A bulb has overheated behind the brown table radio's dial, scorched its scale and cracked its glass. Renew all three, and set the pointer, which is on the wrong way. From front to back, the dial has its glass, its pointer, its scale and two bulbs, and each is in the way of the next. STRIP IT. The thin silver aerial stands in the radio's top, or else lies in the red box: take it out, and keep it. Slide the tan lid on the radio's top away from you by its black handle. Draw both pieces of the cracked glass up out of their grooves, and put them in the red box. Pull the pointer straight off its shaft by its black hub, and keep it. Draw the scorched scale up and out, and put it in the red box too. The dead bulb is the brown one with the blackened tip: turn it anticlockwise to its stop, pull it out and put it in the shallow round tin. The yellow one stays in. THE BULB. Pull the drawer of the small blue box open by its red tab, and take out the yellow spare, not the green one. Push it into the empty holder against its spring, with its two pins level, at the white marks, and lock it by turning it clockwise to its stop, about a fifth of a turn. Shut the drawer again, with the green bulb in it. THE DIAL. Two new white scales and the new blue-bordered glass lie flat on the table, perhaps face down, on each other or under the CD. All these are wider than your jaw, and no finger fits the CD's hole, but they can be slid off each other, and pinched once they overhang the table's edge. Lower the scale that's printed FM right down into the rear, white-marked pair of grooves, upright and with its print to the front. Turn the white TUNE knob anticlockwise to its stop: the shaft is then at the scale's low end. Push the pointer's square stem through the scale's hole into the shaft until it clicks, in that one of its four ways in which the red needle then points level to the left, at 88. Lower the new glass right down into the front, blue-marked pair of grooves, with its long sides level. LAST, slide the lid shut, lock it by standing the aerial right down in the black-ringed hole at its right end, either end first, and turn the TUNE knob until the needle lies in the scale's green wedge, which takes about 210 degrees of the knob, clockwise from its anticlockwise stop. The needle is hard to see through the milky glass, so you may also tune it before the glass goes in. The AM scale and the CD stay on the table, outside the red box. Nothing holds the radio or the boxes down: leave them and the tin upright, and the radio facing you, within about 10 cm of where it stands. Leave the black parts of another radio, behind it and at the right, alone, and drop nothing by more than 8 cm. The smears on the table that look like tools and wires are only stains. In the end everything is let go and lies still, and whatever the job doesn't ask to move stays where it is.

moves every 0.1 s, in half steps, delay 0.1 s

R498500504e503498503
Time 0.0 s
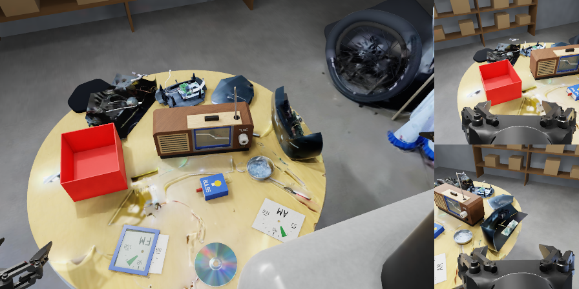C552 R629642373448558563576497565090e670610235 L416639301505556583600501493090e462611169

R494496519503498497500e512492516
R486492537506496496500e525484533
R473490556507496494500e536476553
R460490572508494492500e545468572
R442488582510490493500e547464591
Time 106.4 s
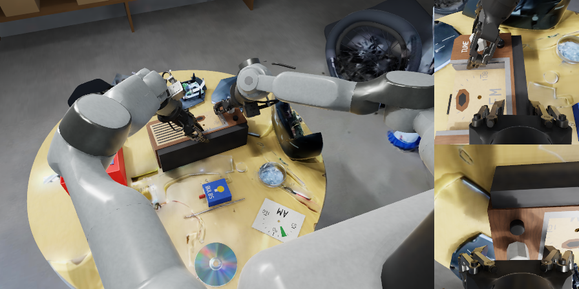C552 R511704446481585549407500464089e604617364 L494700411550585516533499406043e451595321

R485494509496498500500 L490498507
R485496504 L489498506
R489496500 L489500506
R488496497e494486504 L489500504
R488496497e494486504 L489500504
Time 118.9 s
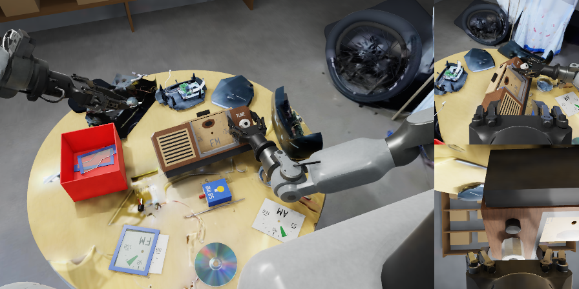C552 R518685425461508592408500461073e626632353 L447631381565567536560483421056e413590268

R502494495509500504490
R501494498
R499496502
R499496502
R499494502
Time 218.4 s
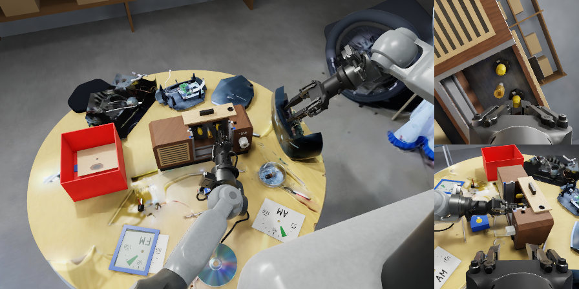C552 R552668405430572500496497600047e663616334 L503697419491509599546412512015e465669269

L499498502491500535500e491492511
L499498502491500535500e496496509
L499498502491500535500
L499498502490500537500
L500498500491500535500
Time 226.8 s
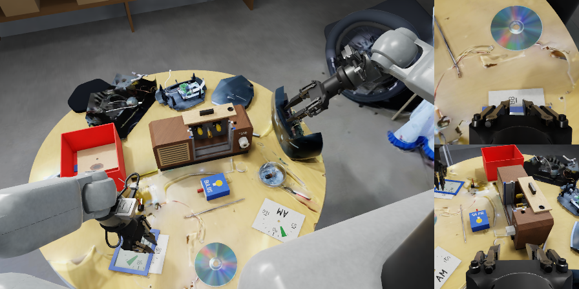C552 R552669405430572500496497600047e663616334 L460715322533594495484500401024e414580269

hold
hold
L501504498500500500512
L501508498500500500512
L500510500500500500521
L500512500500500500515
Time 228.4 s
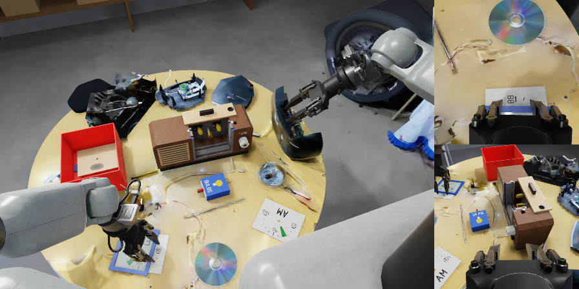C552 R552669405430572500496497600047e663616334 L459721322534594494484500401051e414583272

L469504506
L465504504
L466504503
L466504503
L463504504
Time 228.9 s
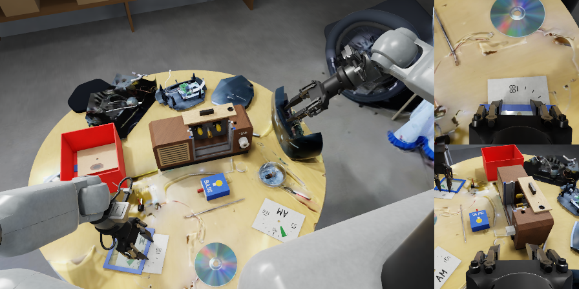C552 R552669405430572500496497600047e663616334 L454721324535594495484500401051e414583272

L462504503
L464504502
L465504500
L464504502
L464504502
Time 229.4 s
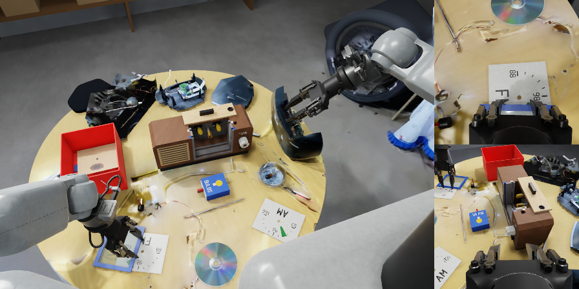C552 R552669405430572500496497600047e663616334 L446721325534594495484501401051e414583271

L467504501
L469504502
L469504502
L467504501
L467504501
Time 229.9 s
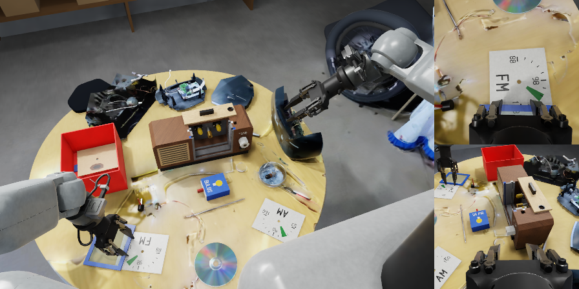C552 R552669405430572500496497600047e663616334 L439721326534594495484501401051e414584271

L467504501
L469504502
L469504502
L473504501
L476504500
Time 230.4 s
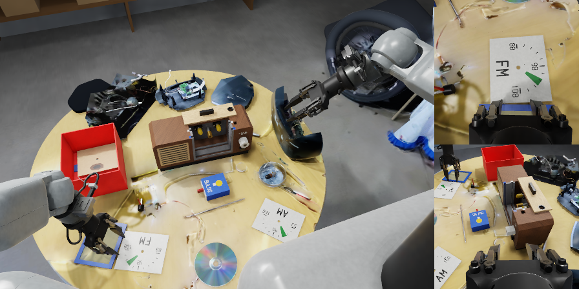C552 R552669405430572500496497600047e663616334 L432721327534594495484501401051e414584271

L487490499499500502514
L497480497499500502514
L504472500500500500525
L506470501500500500518
L504482502500500500511
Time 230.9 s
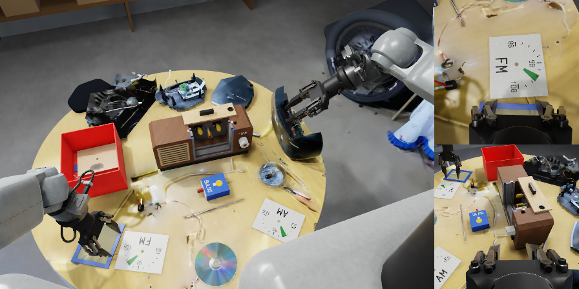C552 R552669405430572500496497600047e663616334 L431717327533594494484500401077e413583269

L504494502
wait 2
Le500500500
L501502498501506503500e500500500
L499504497502514505500e500498500
L500506500506520507500e500498500
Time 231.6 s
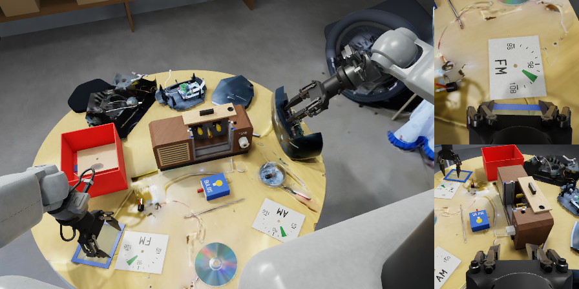C552 R552669405430572500496497600047e663616334 L431717326531595493480499402079e413582269

L501506503508526508500e500498500
L503506503509530510500e501496503
L505504509510536511500e501496503
L509502510512540512500e501496503
L511502514512544512500e502496501
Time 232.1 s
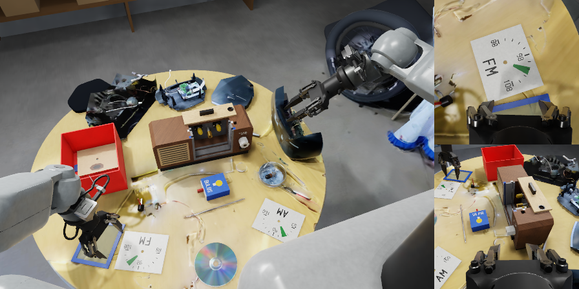C552 R552669405430572500496497600047e663616334 L430719327519598494452504412079e413581269

L517500516512546512500e501498503
L522498520513548510500e501498503
L528496521514550508500e501496503
L531494524516552509500e501494503
L535490524516552509500e501496503
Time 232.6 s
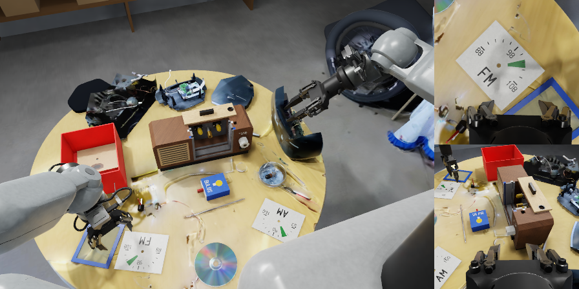C552 R552669405430572500496497600047e663616334 L434718331506600501418505442079e414580269

L540488522514550508500e501496503
L542488523513550506500e501496503
L544486524513548506500e501498503
L541486520511544505500e501498503
L543486517509540504500e501496503
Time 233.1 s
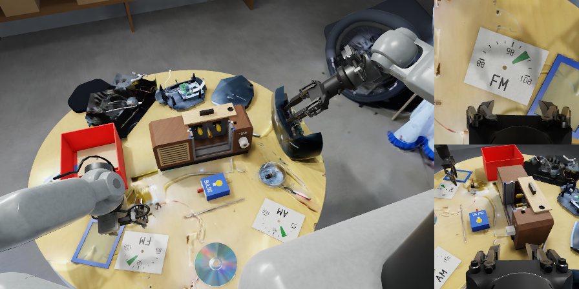C552 R552669405430572500496497600047e663616334 L443716336502599511401503483079e414580270

L538486517509536504500e501496503
L536486513509530504500e502496501
L528488510507524503500e500498500
L523492508504518502500e500498500
L515494506502510501500e500498500
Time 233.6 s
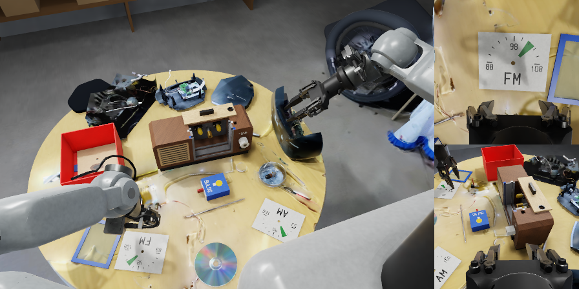C552 R552669405430572500496497600047e663616334 L450713339501599517400500508079e414579270

L509496504e500498500
L504500500
hold
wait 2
L502510501
L502520501
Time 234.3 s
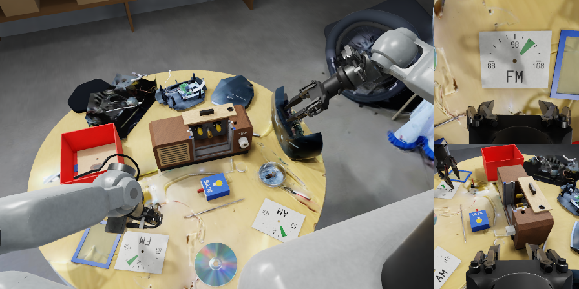C552 R552669405430572500496497600047e663616334 L451714339501599517400500510079e414579271

L502526501
L501526503
L499526502e508500526
L499524502e508498526
L497522497
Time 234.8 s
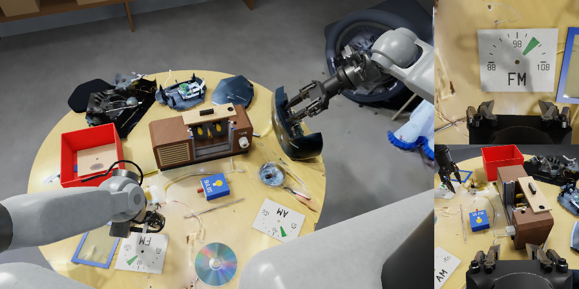C552 R552669405430572500496497600047e663616334 L451720340501598517401500510079e415581275

L498520499
L499516497
L498510499
L497506501
L499506502
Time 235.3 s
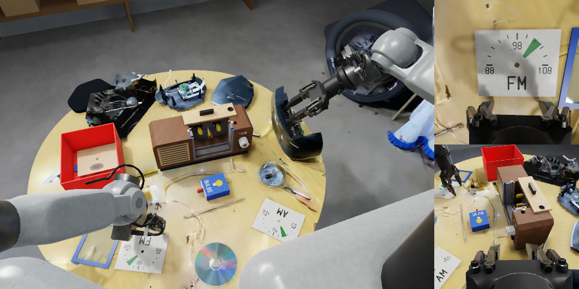C552 R552669405430572500496497600047e663616334 L451723339502599517400500510079e416583277

L498504490
L497504477
L496504465
L495504461
L495504461
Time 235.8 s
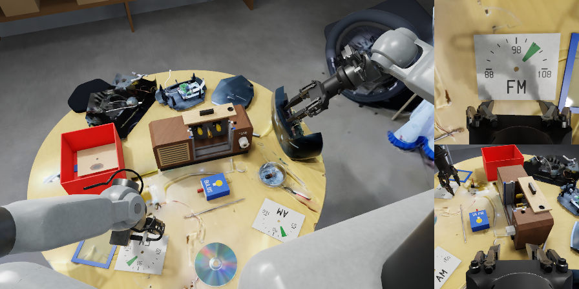C552 R552669405430572500496497600047e663616334 L451723336501598518401500510080e415583274

L495504461
L495504461
L495504461
L495504461
L495504461
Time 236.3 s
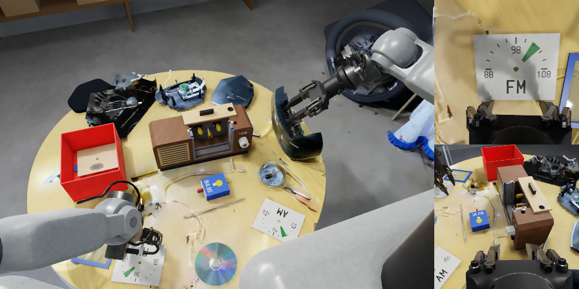C552 R552669405430572500496497600047e663616334 L450723329501598518401500510080e413582267

L495504461
L497504462
L497504462
L496504459
L496504459
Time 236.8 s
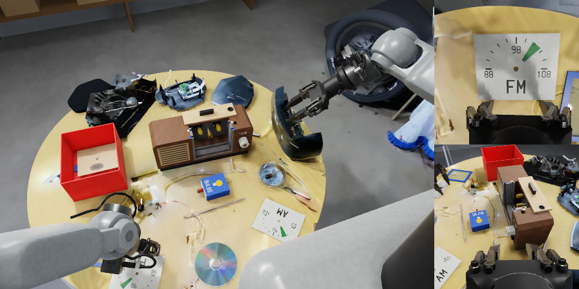C552 R552669405430572500496497600047e663616334 L449723321501598518401499510080e412582261

L495504461
L495504461
L496504459
L498504460
L498502460
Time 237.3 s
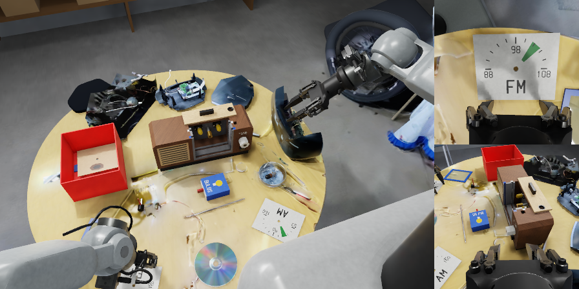C552 R552669405430572500496497600047e663616334 L448723314501598518401499510080e411583253

L498502460
L497504462
L497504468
L498502471
L500492480498500499472
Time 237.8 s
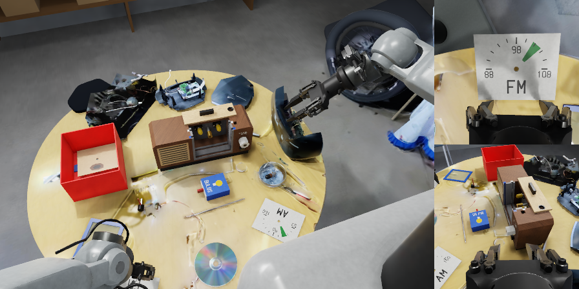C552 R552669405430572500496497600047e663616334 L447723307501598518401499510080e410583245

L501480492498500499472
L503472503501500498460e503484484
L500468509503500499467e503480488
L500482504500500500478
L502494501500500500491
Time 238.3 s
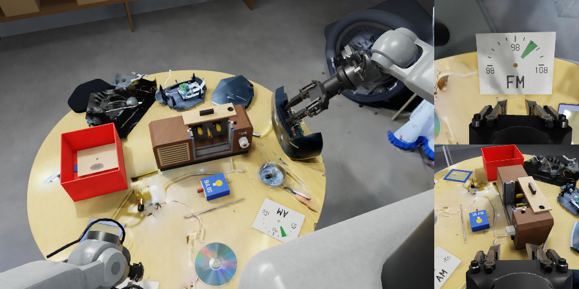C552 R552669405430572500496497600047e663616334 L447718306502598518401500510026e411581240

hold
hold
hold
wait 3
L509502504501498494500e499508493
L529506513504490480500e499530467
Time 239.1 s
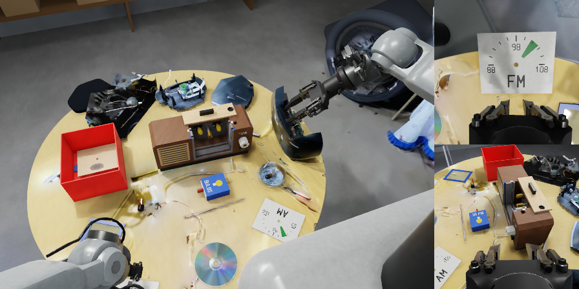C552 R552669405430572500496497600047e663616334 L448718306503598518401502510025e411583236

L543506521508476462500e504554432
L535498524513466451500e514566399
L500482524518458449500e529562375
L455466513521452452500e545548363
L411452494520450461500e560524365
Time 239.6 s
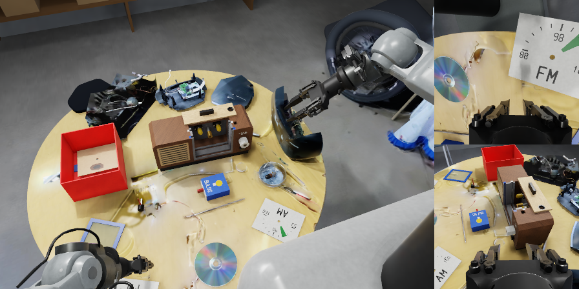C552 R552669405430572500496497600047e663616334 L454714312535586537411543485025e416593215

L393446475519454471500e563506381
L394448467516464483500e555492409
L426466470510478493500e537488446
L466486487503490497500e513494480
L492496499
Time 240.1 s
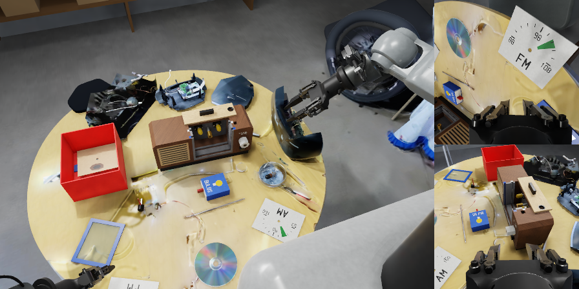C552 R552669405430572500496497600047e663616334 L435704306535575555425558469025e427595194

hold
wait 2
L498500499501498498500e503502497
L491500490506488492500e514506482
L480504476514474482500e532514462
L468510460522460475500e548524447
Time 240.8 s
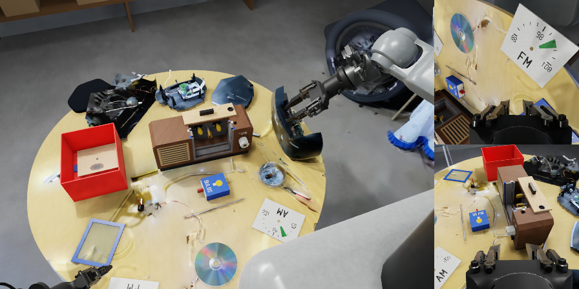C552 R552669405430572500496497600047e663616334 L433703305535569563432565466025e432597189

L462514448528450471500e562534438
L463520436533444469500e577548433
L469526425538440469500e589560436
L484536417540438469500e598572445
L505546415541438472500e604582456
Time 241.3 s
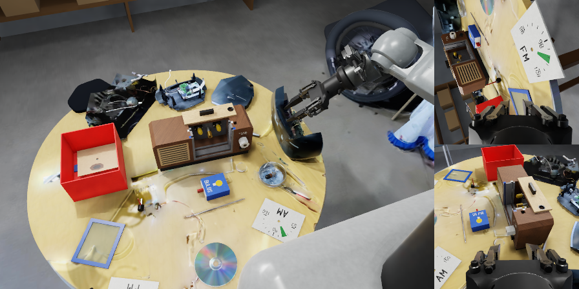C552 R552669405430572500496497600047e663616334 L425706289510535593471591469025e451610176

L531554420541440476500e607588471
L556558428537446481500e603588484
L577556444531452483500e597582497
L587550462525460487500e587574506
L586540479520470489500e571562512
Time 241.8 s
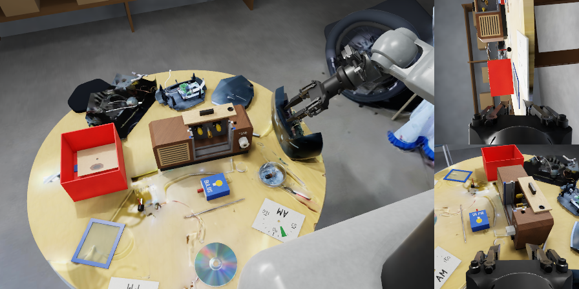C552 R552669405430572500496497600047e663616334 L439717273468505595496600493025e475629171

L569530491514480493500e553546513
L545518498506488496500e531526509
L516508498e512510503
hold
hold
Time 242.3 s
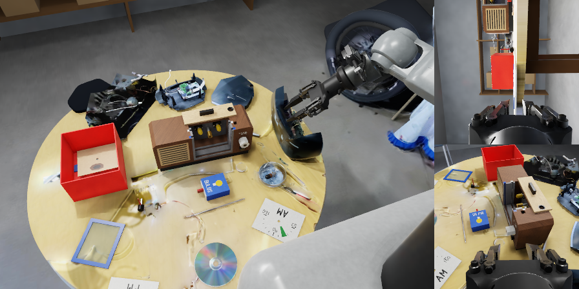C552 R552669405430572500496497600047e663616334 L449722272459501591500600499024e484637172

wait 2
L496500509
L490500518
L487498525e530512502
L487498525e540514502
L486496522
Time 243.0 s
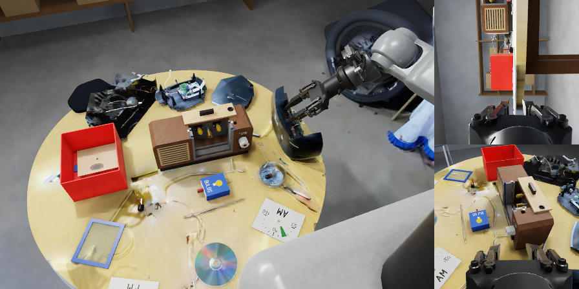C552 R552669405430572500496497600047e663616334 L447722276459501591500600499024e487638173

L487498525
L489498526e525514507
L490498522e532516507
L489496515
L492498514
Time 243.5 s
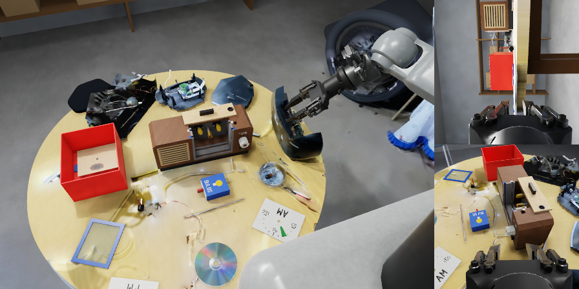C552 R552669405430572500496497600047e663616334 L444722281458501591500600499024e492641174

L498498510500502500476
L500500504500502500476e510504502
L499500502500500500486e510504502
hold
hold
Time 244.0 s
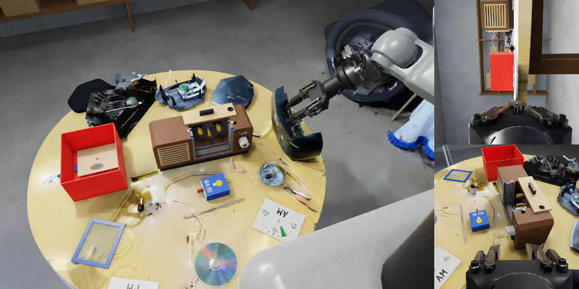C552 R552669405430572500496497600047e663616334 L444721282458500591500600500003e494642175

hold
L502498501
L502494501
L500486500
L501482498
L499472497
L499466497e511478485
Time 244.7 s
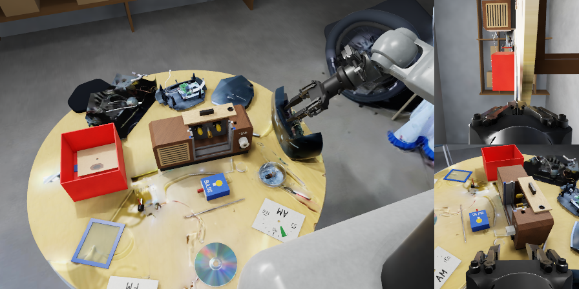C552 R552669405430572500496497600047e663616334 L444718282458501591500600500003e494640174

L501478498e510486491
L502490501
hold
hold
hold
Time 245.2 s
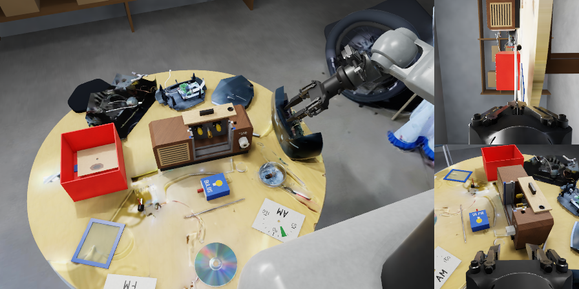C552 R552669405430572500496497600047e663616334 L444715282459501591500600499003e493637172

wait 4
L497498501499502502498e494500499
L490492507500508504498e478498499
L478480515500516511498e459494499
L467470525497522516498e441490500
L461460535497528521498e425484502
L458450545496534524498e410478506
L459442554494540528498e397470511
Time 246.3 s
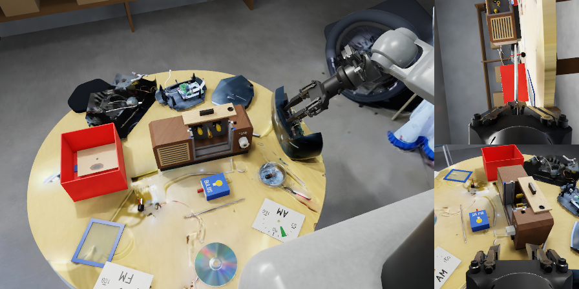C552 R552669405430572500496497600047e663616334 L437707289480499598485599498003e478633173

L462436562493544532498e386464520
L469432571494548534498e380456530
L477430577493552536498e376450544
L487428584491556540498e376442554
L496426588490556542498e377434566
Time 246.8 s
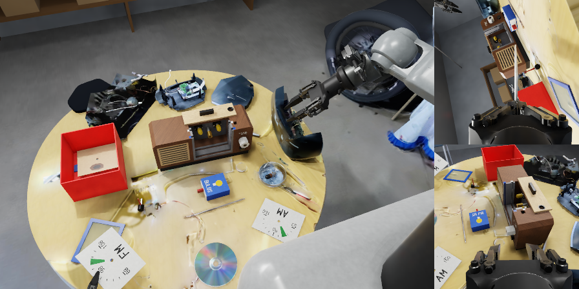C552 R552669405430572500496497600047e663616334 L431691307525507597455589505003e448622182

L509430589490556542498e385428578
L521434590488558543498e393424590
L529438589489558545498e404420600
L538440587491556544498e416420607
L547448582491554544498e430418614
